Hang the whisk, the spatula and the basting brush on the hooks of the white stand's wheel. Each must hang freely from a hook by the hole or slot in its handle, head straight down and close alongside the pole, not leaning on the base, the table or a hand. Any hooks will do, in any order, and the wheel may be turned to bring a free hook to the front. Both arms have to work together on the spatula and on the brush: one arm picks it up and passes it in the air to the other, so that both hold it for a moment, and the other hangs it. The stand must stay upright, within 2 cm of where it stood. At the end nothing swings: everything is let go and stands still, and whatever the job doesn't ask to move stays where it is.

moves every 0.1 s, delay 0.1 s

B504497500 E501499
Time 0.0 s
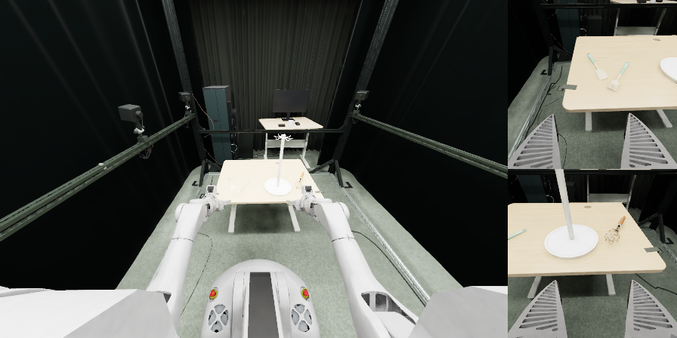C533 R565657406502566575600499499119e553597260 L446657407500565576600500500119e436596260 E500533

B508494502
B511491503
B515488504
B517487505
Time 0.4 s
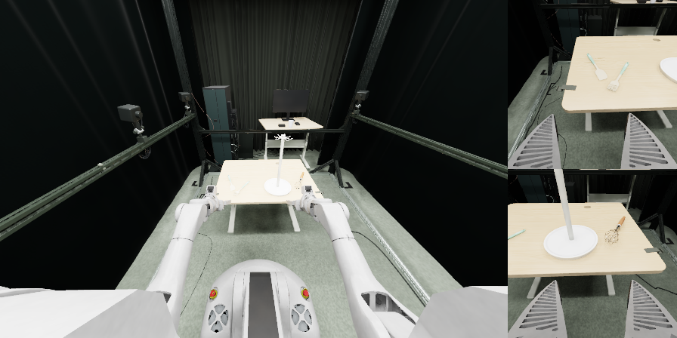C533 R564662404503566575600499498119e550601259 L446662407501565576600500499119e434601260 E500533

B517487505
B518486505
B518486505
B518486505
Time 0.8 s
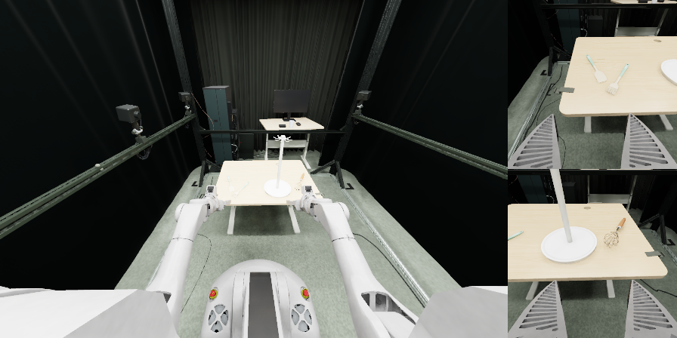C533 R565663406502566575600499499119e552603260 L446663407501565576600500499119e435602261 E500533

B518486505
B518486505
B518486505
B518486505
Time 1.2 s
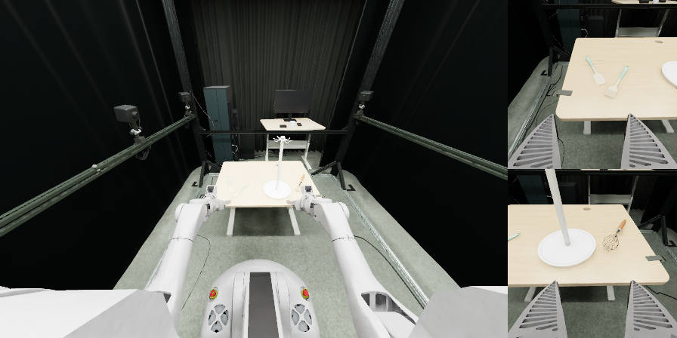C533 R563663409501566575600499500119e553603263 L445663408500565576600500501119e436603262 E500533

B518486505
B518486505
B518486505
B518487505
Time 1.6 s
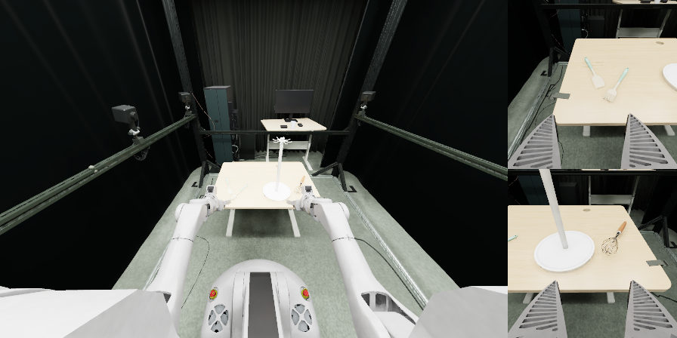C533 R567663407502566575600499499119e554603261 L448663408501565576600500499119e437603262 E500533

B518487505
B518487505
B518486505
B518486505
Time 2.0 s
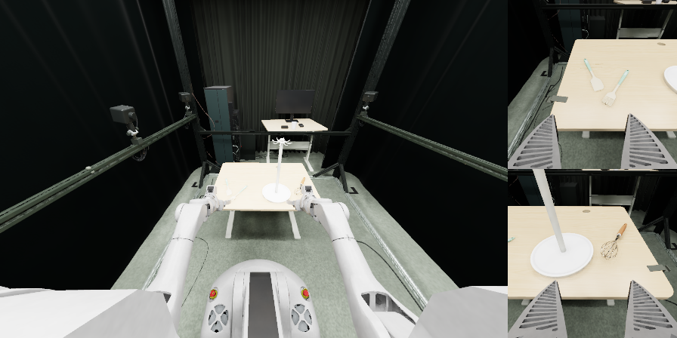C533 R568663408501566575600499499119e556603262 L449663408500565576600500500119e439602262 E500533

B518486505
B518486505
B518486505
B518486505
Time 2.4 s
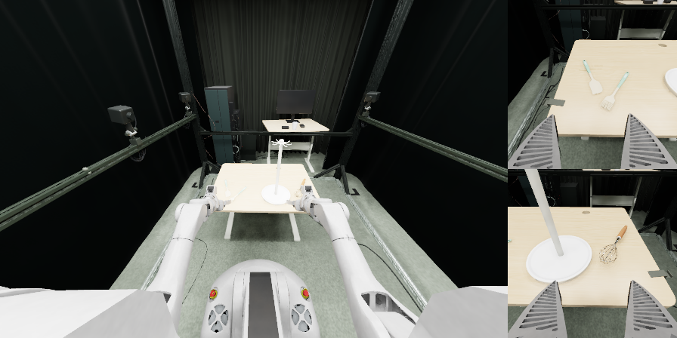C533 R567659410501566575600499499119e555599264 L449659410500565576600500500119e439599264 E500533

B518486505
B518486505
B518486505
B518486505
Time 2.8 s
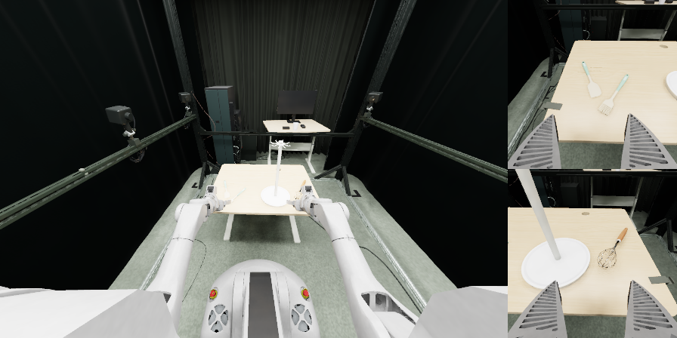C533 R566663409502566575600499499119e554603263 L448663410501565576600500500119e437602264 E500533

B518486505
B518486505
B518486504
B518486505
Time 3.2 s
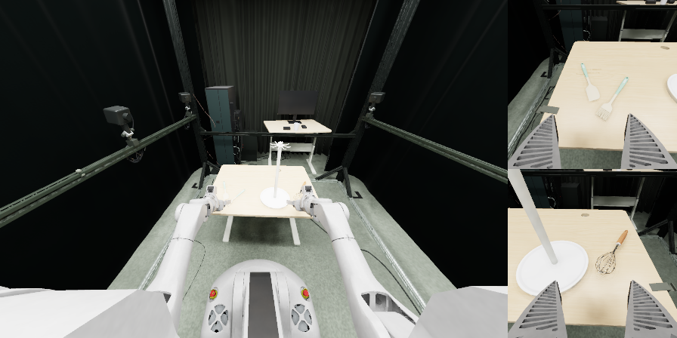C533 R566663408502566575600499499119e553602262 L447663409501565576600500499119e437602263 E500533

B518486505
B518486505
B518486505
B518486505
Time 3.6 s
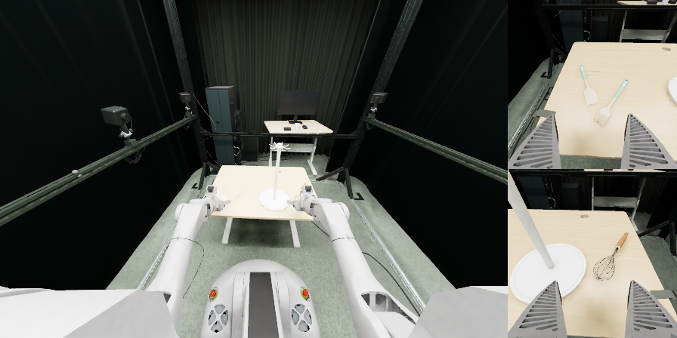C533 R565660410502566575600499499119e552599265 L447660412501565576600500499119e436599265 E500533

B518486505
B518486505
B518486505
B518486505
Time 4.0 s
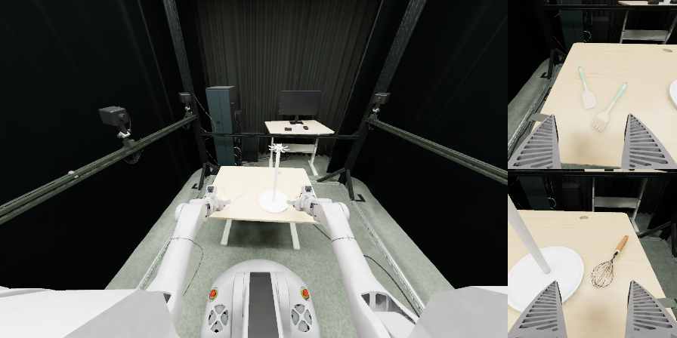C532 R564659409502566575600499499119e551599263 L446659410501565576600500499119e435598264 E500533

B518486505
B518486505
B518486505
B518486505
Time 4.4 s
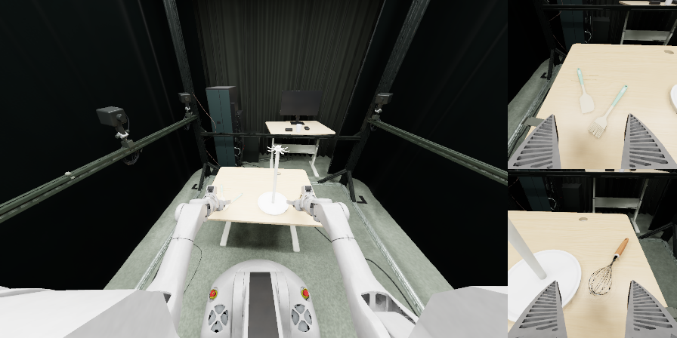C533 R563660407501566575600499499119e551600261 L444660407500565576600500500119e434599261 E500533

B518486505
B518486505
B518486505
B518486505
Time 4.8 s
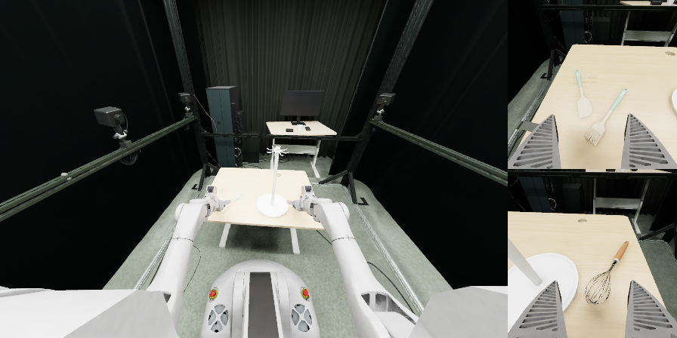C533 R567662408501566575600499500119e556602262 L448662408500565576600500501119e440602261 E500533

B518486505
B518486504
B518486505
B518486505
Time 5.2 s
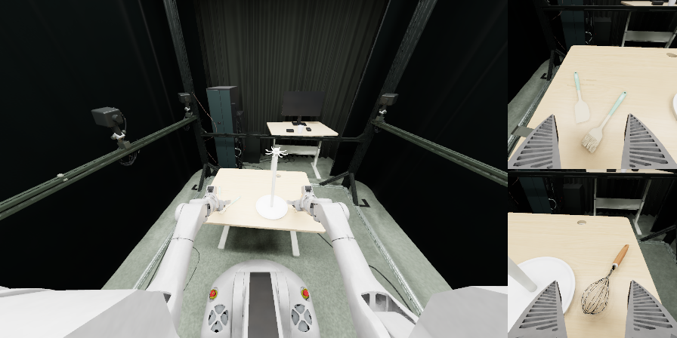C533 R565664407502566575600499499119e553604262 L447664408501565576600500500119e436603262 E500533

B518486505
B518486505
B518486505
B518486505
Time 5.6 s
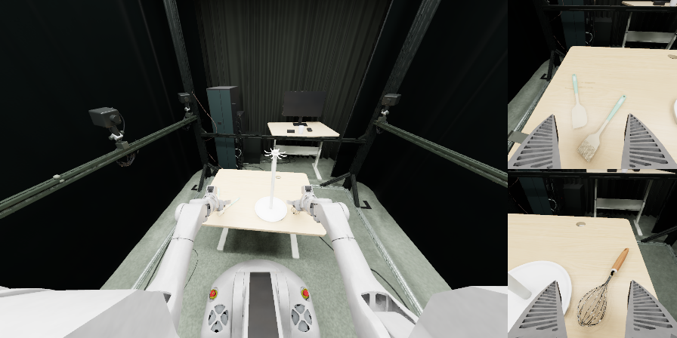C533 R567662408502566575600499498119e554601263 L448662410501565576600500499119e437601263 E500533

B518486505
B518486505
B517486505
B517486505
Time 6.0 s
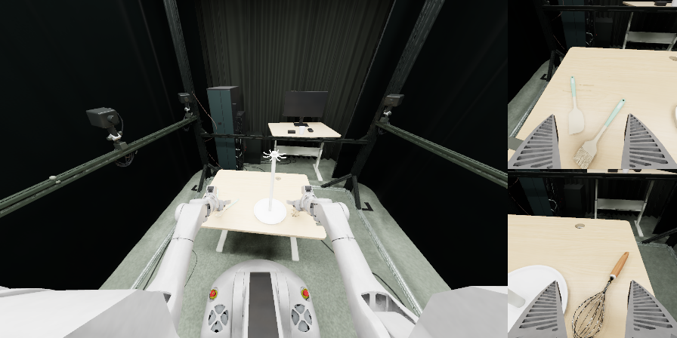C533 R569660407502566575600499499119e557600261 L450660408501565576600500500119e440600261 E500533

B517486505
B518486505
B518486505
B518486505
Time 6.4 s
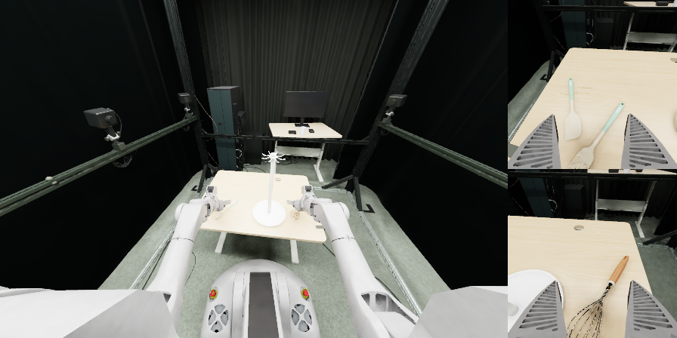C533 R568664411501566575600499500119e557604265 L449664411500565576600500500119e440604265 E500533

B518485505
B518485505
B518485505
B518486505
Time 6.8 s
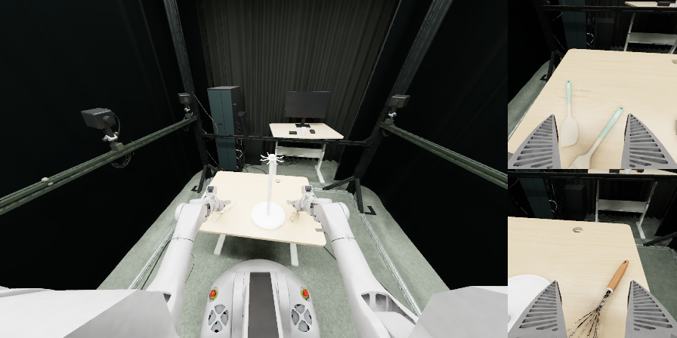C532 R567661410502566575600499499119e555600264 L448661411500565576600500500119e438600264 E500533

B518486505
B518486505
B518486505
B518486505
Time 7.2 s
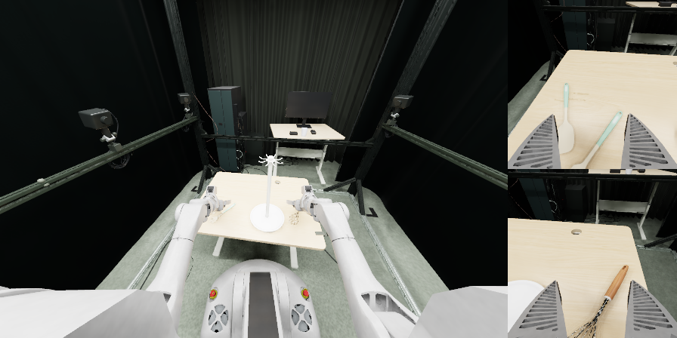C533 R566664407502566575600499499119e553603261 L448664408501565576600500499119e437603262 E500533

B514489503
B510492502
B506495501
B504497501
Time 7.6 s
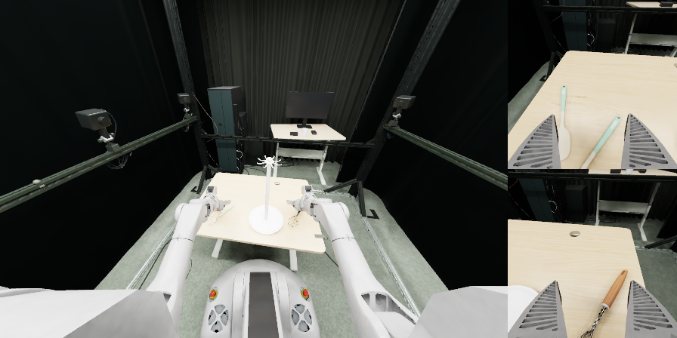C533 R568663408501566575600499499119e556602262 L449663408500565576600500500119e440602262 E500533

hold
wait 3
R505501503497505501486 L494500505498499500487
R509502505494511502486 L489501511497498500487
R513502510492517504470 L481500519496496500470
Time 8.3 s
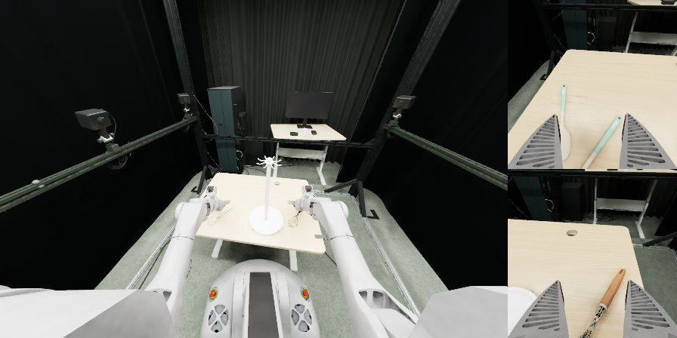C533 R570664407505568573600499494107e553601265 L448664409500566575600500501108e439601264 E500533

R514503512490520505477 L477501522494495500477
R510502514489521505466 L477500524494494499465
R507500515489521505478 L479499525494494499478
R506503516490519505474e489459555 L483501522494495499466
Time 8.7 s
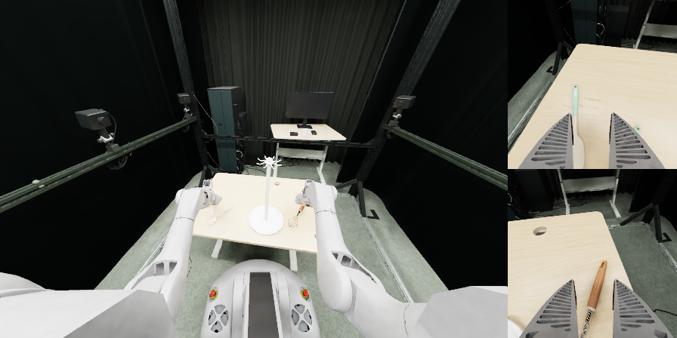C533 R579667410521579558594501465060e543591282 L439666416495572569600500508059e439597276 E500533

R507505518491518505486e503458553 L484501521494495499479
R511509517494514503493 L482512521496496500489
R508511517497509502500 L481520523497497500500
R505506511499505501500 L482522518
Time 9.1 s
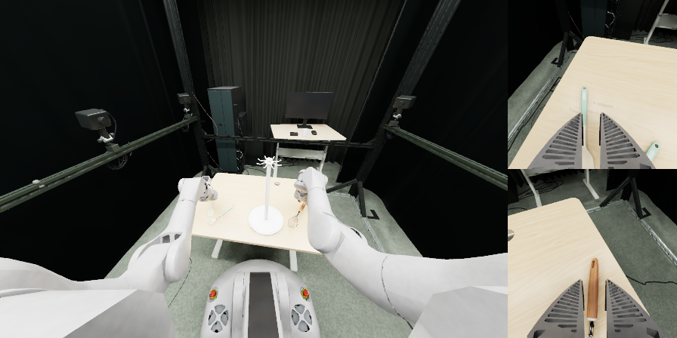C533 R583674414528587541583500444038e542576301 L432672424491578562599500514029e437589290 E500533

R503498507 L486517515499499500500
R501497504e505503499 L493509508
R501499502e504504498 L496499506
R506501499 L498497503
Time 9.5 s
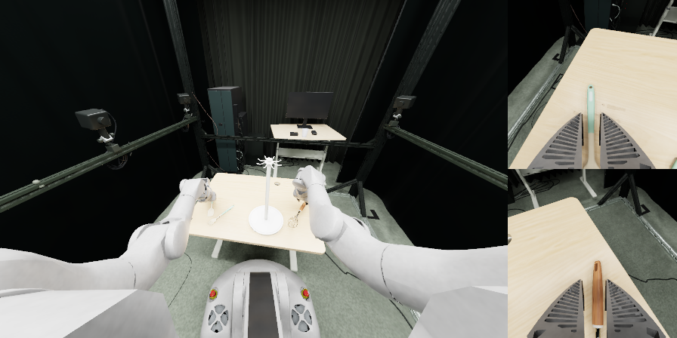C533 R582673416528587541582501443038e544573304 L429677427491579561599500515029e435583296 E500533

R503500499 L498498502
L498498502
L498499502
L499499501
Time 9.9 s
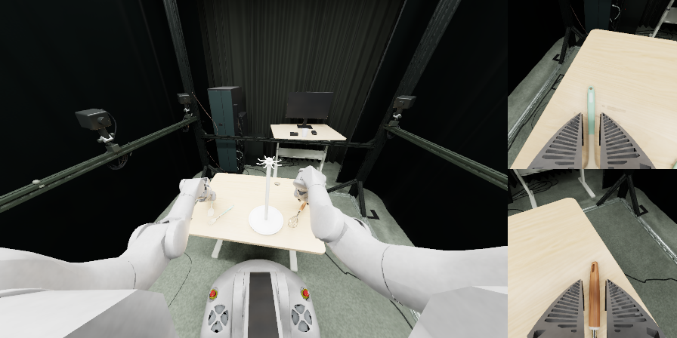C533 R583674416529587541582500442038e545574304 L428677427491579561599500515029e435583296 E500533

hold
hold
hold
hold
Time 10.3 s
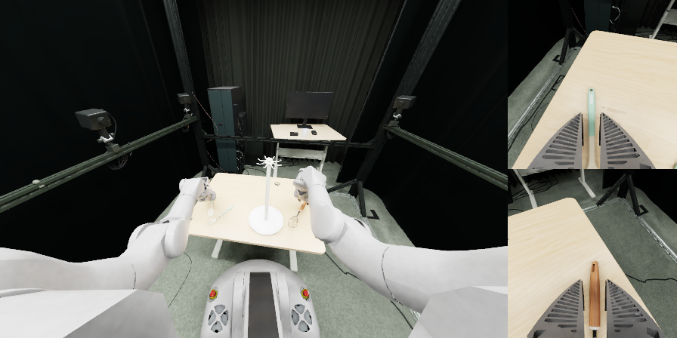C533 R583674416529587541582500442038e545574304 L428676428491579561599500515029e435583297 E500533

R500502500
R500504500
R499506499
R498506499500501500500
R499506499
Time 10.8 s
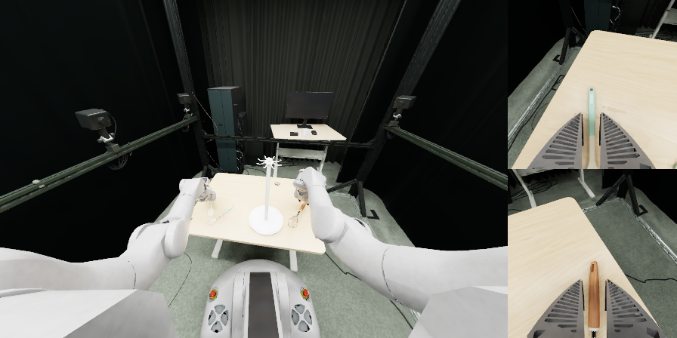C533 R584675416529587541581500442038e545574304 L428677428491579561599500515029e435583296 E500533

R498506499e505504499
R499506499e506504499
R505506497
R502506498
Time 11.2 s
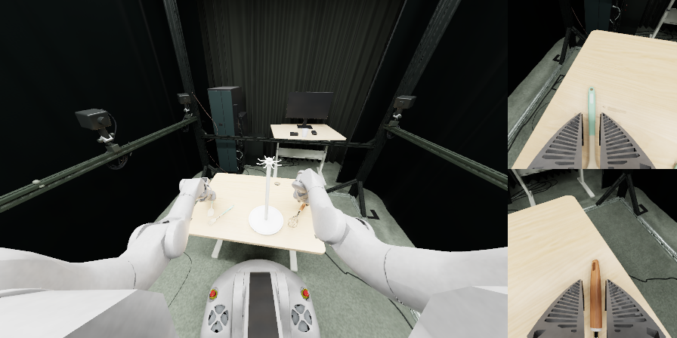C533 R583676416529587541581500441038e546575304 L428677427491579561599500515029e435583296 E500533

R499506499
R499506500
R499504501
R500503501
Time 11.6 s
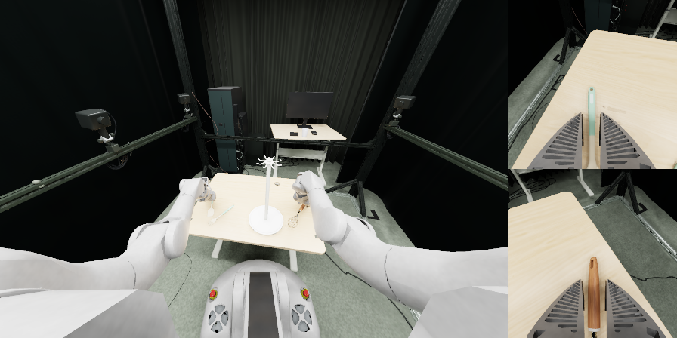C533 R584679415529587540581500441038e547575304 L428677427491579561599500515029e435583296 E500533

R500503502
R500504502
R500503502
R500501501e505502500
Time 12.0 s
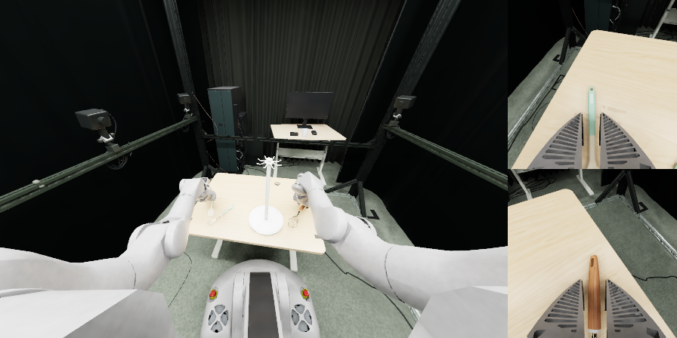C533 R583681415529587540581500441038e548575304 L428677427491579561599500515029e435583296 E500533

R500501501e505503499
R504503498
R502503498
R500503499
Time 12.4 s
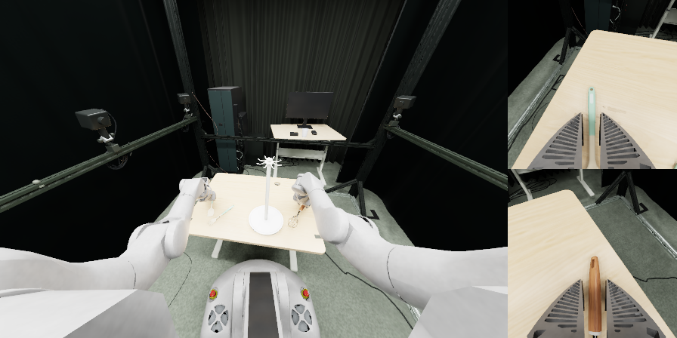C533 R584681416529586541581500441038e549576304 L428677427491579561599500515029e435583296 E500533

R499504500
R499503500
R500500500
R500500500500500500500
